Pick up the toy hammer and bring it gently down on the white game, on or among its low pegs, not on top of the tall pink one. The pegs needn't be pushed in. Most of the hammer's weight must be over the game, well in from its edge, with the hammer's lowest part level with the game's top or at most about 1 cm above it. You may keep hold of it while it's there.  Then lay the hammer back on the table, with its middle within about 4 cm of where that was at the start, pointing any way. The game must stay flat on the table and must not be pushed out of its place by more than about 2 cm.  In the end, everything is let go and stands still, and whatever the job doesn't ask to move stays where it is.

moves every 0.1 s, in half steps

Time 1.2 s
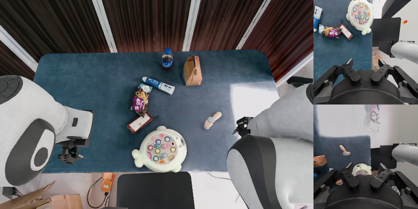C565 R558639276500600498494497400085e553553160 L433641281500600497497497400085e428553166

R500500504500498500500e499496506
R503504519497492501500e497488527
R507510543497486503500e494474559
R513518565494480504500e492464593
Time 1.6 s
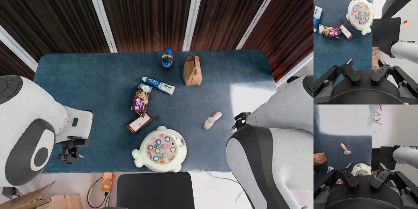C565 R559640282499600496502496400085e553550168 L433641281500600497497497400085e428553166

R515528579493474506500e496466614
R516540588492470508500e500472629
R520554598493466512500e507480643
R525570601494464515500e514494652
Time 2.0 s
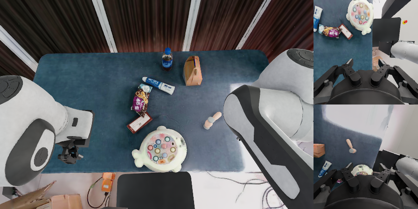C565 R563651300494599490527492404085e554546195 L433641281500600497497497400085e428553166

R527582602495466515500e520510653
R526592595497466516500e528524646
R524598585497468516500e533536635
R525600572500472515500e536544621
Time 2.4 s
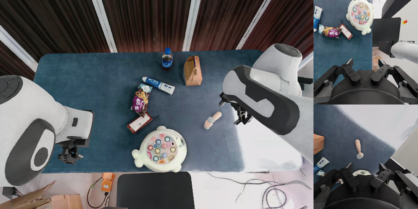C565 R569671318486598485551494414085e559551224 L433641281500600497497497400085e428553166

R523594558500476515500e536548601
R517582545501480513500e531544579
R511562533501486512500e523538558
R506534520501492507500e515522531
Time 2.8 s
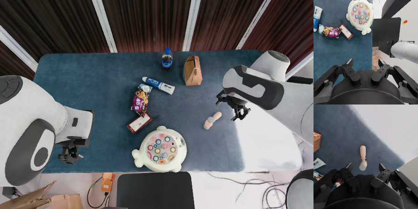C565 R572688327479596483562499422085e565559240 L433641281500600497497497400085e428553166

R502508505e506506507
R499496502
hold
hold
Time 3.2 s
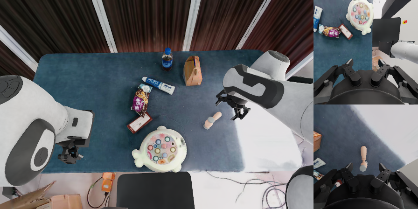C565 R572688327479596483563500422085e566560241 L433641281500600497497497400085e428553166

hold
R499524506500500500479
R496548514500498500479
R495568517501498498483
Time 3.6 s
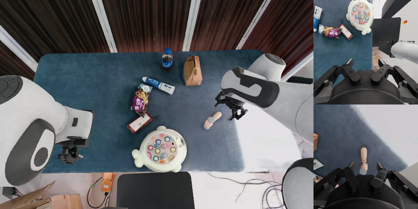C565 R572694328479596482564500423067e567562244 L433641281500600497497497400085e428553166

R496562514501500498493
R499544508
R499530506
R499528506
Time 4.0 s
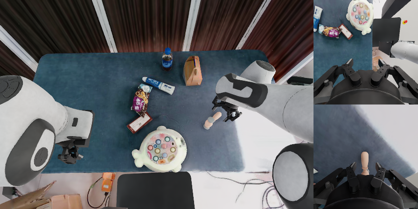C565 R571704329480596483563499423064e568567250 L433641281500600497497497400085e428553166

R500526504
R501522503
R501516503
R501514503
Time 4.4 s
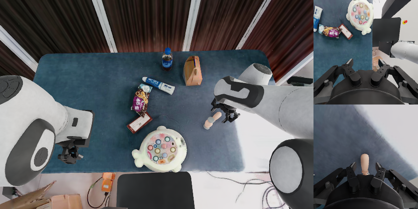C565 R571707330480596483563499423064e568569252 L433641281500600497497497400085e428553166

R499516502
R499514502
R500512504
R500508504
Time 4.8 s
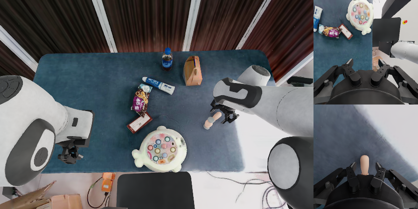C565 R571710330480596483563500423064e568571253 L433641281500600497497497400085e428553166

R501506503502498501460
R499504502502498501460
R499502502500500500460
R499502502500500500460
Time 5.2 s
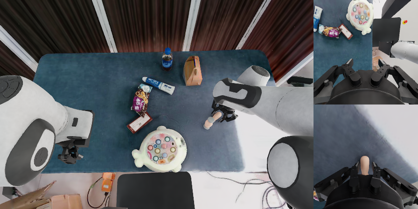C565 R571711330480596483564500423040e569571253 L433641281500600497497497400085e428553166

R499500502500500500460
R499500502500500500469
R500502500500500500474
R500502500500500500474
R495472496500500500474
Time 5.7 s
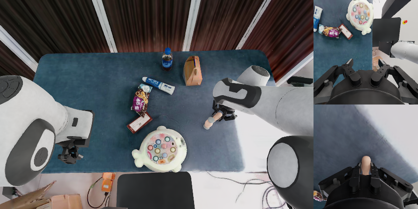C565 R571710330480596483564500423026e568570252 L433641281500600497497497400085e428553166

R490444493
R467416477501502498490
R447412461502504496490
R429430447506506492490
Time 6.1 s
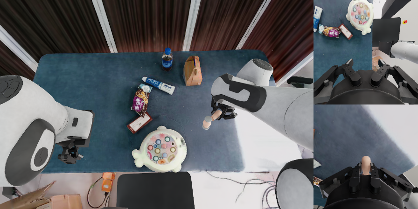C565 R563695325481597484563499422025e563561242 L433641281500600497497497400085e428553166

R427442444509506489490
R435462449509506489490
R446474454507506490490
R453480464506506492490
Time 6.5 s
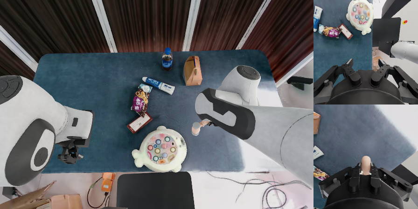C565 R549687316488599490559500419025e556552228 L433641281500600497497497400085e428553166

R474486475502504495490
R468486473505504493490
R461488470506506492490
R441486456507504490490
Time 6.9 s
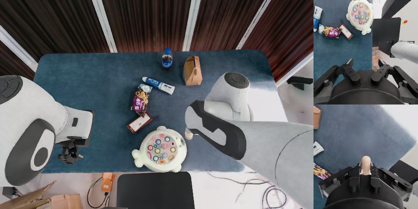C565 R541684310492600494556499417025e553549221 L433641281500600497497497400085e428553166

R461488470505502493490
R472492475505504493490
R467494470506506492490
R441492456507506490490
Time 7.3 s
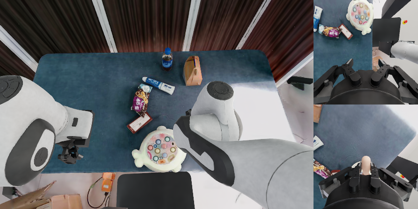C565 R531682303497600498554499416025e550547215 L433641281500600497497497400085e428553166

R461490470505504493490
R472496475504504495490
R466500472505504493490
R441500456507504490490
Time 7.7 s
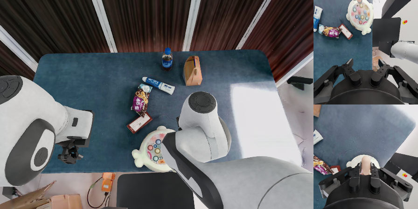C565 R522682297502600501551500414025e548546209 L433641281500600497497497400085e428553166

R461496470505504493490
R477500479502502496490
R478504481502502496490
R462506472
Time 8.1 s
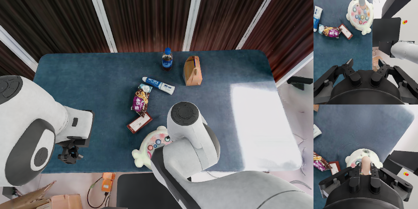C565 R516682292505600502550499413025e546546206 L433641281500600497497497400085e428553166

R467502477
R489500486503502499490
R491502490
R488504488
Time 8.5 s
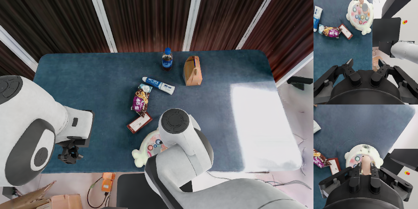C565 R510683288506600503550500413025e545546205 L433641281500600497497497400085e428553166

R487504490
R491504492
R491506492
R491506492
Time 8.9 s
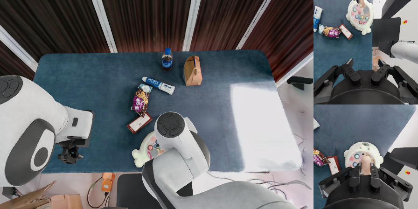C565 R508683287506600503550500413025e545546204 L433641281500600497497497400085e428553166

R492504494
R497502497
hold
hold
hold
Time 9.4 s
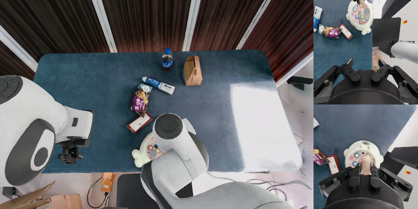C565 R507684286506600504550500413025e545546205 L433641281500600497497497400085e428553166

R501514498
R501524498
R500522500
R501514503
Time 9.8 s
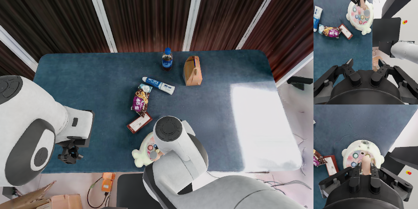C565 R507688286506600504550500413025e544547208 L433641281500600497497497400085e428553166

R501510503
R500514500
R500516500
R500514500
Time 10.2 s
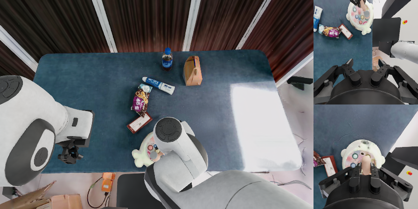C565 R507690286506600504550500413025e544547211 L433641281500600497497497400085e428553166

R500508500
R500508500
R500510500
R500508500
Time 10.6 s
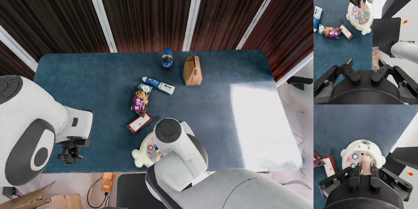C565 R507691286506600504550501413025e544547212 L433641281500600497497497400085e428553166

R499506497
R499504497
hold
hold
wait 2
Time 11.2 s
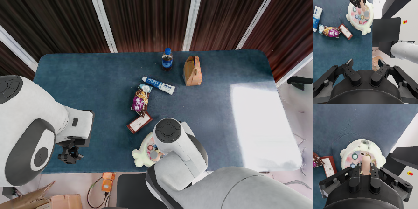C565 R507692286506600504550500413025e544547213 L433641281500600497497497400085e428553166

hold
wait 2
R514474508
R527448518
R546444534
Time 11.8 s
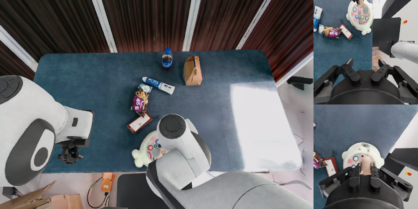C565 R511686288506600504550500413025e545547209 L433641281500600497497497400085e428553166

R553464539498498504490
R557488540496498505490
R537490530
R533488530498496505490
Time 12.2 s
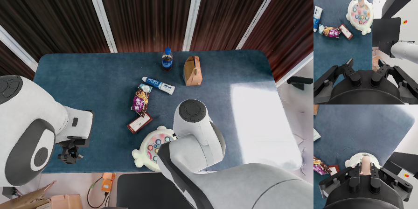C565 R521683295504600502551499414025e547546209 L433641281500600497497497400085e428553166

R538494532494494508490
R561496544493494510490
R541496536497496507490
R531498529497496507490
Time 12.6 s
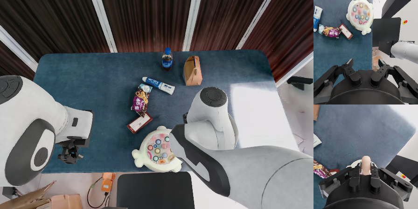C565 R531684302499600498554499416025e550547215 L433641281500600497497497400085e428553166

R538502532494494508490
R560504546493494512490
R543502536496496509490
R529502528497496507490
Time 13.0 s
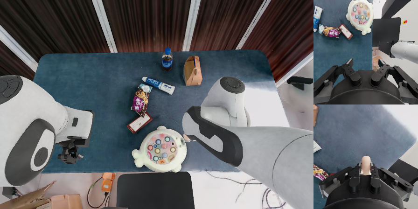C565 R541686308493600493557499418025e553550222 L433641281500600497497497400085e428553166

R534506532496494509490
R557512545493494512490
R546508535496496509490
R530506531497496507490
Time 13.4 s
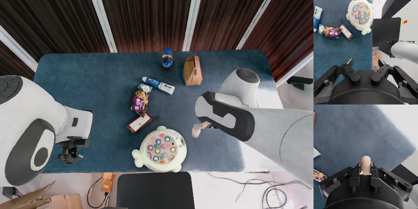C565 R551689315487599489560499420025e557553231 L433641281500600497497497400085e428553166

R530510531497494507490
R555520544493494510490
R544516535496496509490
R530514531498496505490
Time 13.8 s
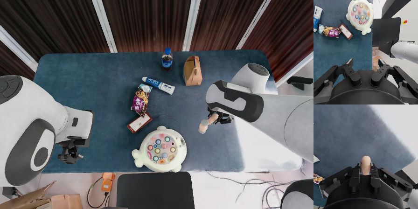C565 R560694321482597485562499422025e562558239 L433641281500600497497497400085e428553166

R528518530498496504490
R547532538498496505490
R541524531
R523520523
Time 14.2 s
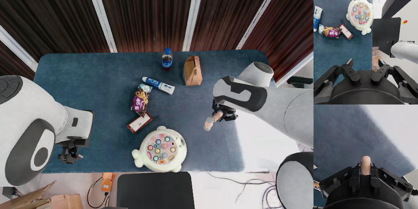C565 R567701326480596483564500423025e566564247 L433641281500600497497497400085e428553166

R510518517
R516528518
R521526516
R513512515
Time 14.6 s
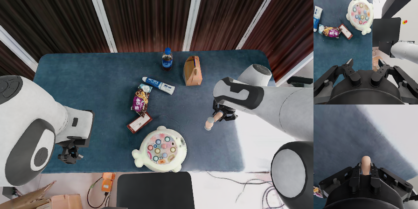C565 R570707328480596483564500423025e568568251 L433641281500600497497497400085e428553166

R506506511
R503508508
R504510506
R503506508
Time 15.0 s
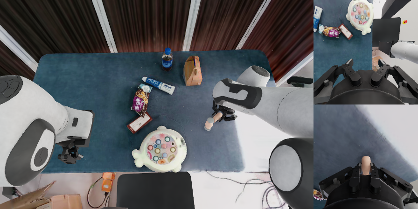C565 R571710329480596483564500423025e568570252 L433641281500600497497497400085e428553166

R503504508
R503506508
R504502506
R504500506
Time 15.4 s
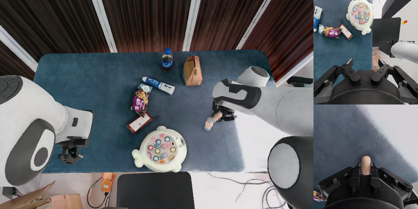C565 R571711329480596483564500423025e569571253 L433641281500600497497497400085e428553166

R504500506
R504498506
R502498505
hold
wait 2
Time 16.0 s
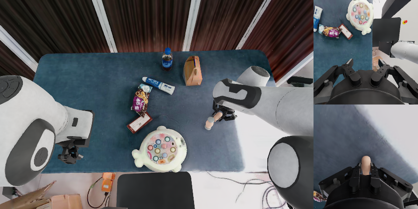C565 R571711330480597483564500423025e569571253 L433641281500600497497497400085e428553166

R500498500499500502539
R500498500499500502539
R500496500498500499538
R500494500500500500529
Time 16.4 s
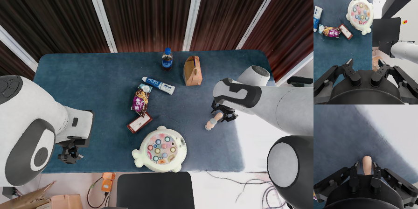C565 R571711330480596483564500423048e569571253 L433641281500600497497497400085e428553166

R504474502500500500540
R507454503500500500532
R509426504498500499523
R508416506498500499513
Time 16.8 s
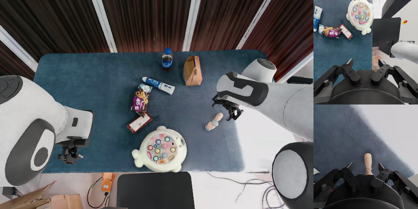C565 R573700332480597483564500423082e568567249 L433641281500600497497497400085e428553166

R507422503
R504432500
R503450497
R502458496
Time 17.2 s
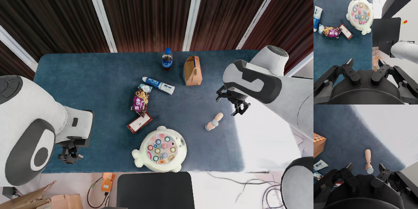C565 R573687332480597483564500423084e566562244 L433641281500600497497497400085e428553166

R502480496
R502494496
R501504498
hold
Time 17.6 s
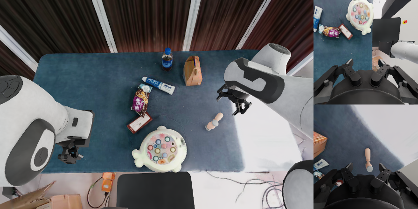C565 R573685332480596483564500423084e566561243 L433641281500600497497497400085e428553166

hold
hold
hold
hold
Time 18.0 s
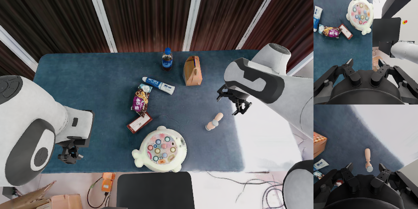C565 R573685332480597483564500423084e566561243 L433641281500600497497497400085e428553166

hold
hold
hold
hold
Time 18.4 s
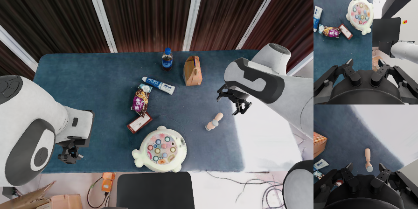C565 R573685332480597483564499423084e566561243 L433641281500600497497497400085e428553166

hold
hold
hold
hold
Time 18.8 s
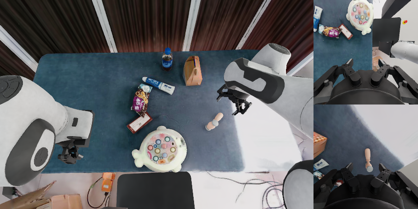C565 R573685332480597483564499423084e566561243 L433641281500600497497497400085e428553166

done
